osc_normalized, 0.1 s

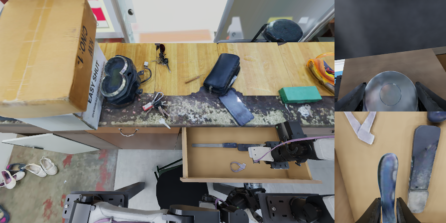R 173 -330 106, -1 1 -100, 100 -1 -1, 16. L 40 -279 94, 42 -90 -14, -1 16 -99, 49. Camera 110 90 797, 37 1 -93, 1 -100 -1

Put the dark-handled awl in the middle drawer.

[-0.071, -0.005, -0.072, -0.009, 0.053, 0.000, 1.00, 0.000, 0.000, 0.000, 0.000, 0.000, 0.000, 0.33]
